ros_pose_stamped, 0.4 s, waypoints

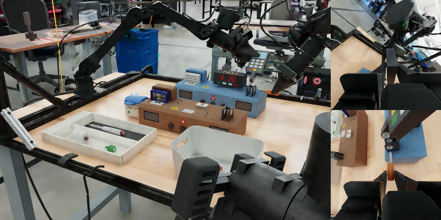R 152 -224 100, -20 50 -84, 96 -5 -26, 14. L 221 -136 189, -31 -92 -25, -69 4 72, 18. Camera -844 -372 426, 81 45 -38, 49 -87 -1
right_pose: {position: {x: 0.1519, y: -0.2237, z: 0.1002}, orientation: {x: -0.719, y: -0.634, z: -0.096, w: 0.266}}
right_gripper: {position: 0.0145}
left_pose: {position: {x: 0.2206, y: -0.1362, z: 0.1892}, orientation: {x: 0.683, y: -0.398, z: 0.125, w: 0.600}}
left_gripper: {position: 0.0179}

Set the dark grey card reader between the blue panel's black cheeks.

right_pose: {position: {x: 0.1519, y: -0.2236, z: 0.1002}, orientation: {x: -0.719, y: -0.635, z: -0.096, w: 0.266}}
right_gripper: {position: 0.0000}
left_pose: {position: {x: 0.2206, y: -0.1361, z: 0.1846}, orientation: {x: 0.682, y: -0.398, z: 0.127, w: 0.600}}
left_gripper: {position: 0.0000}
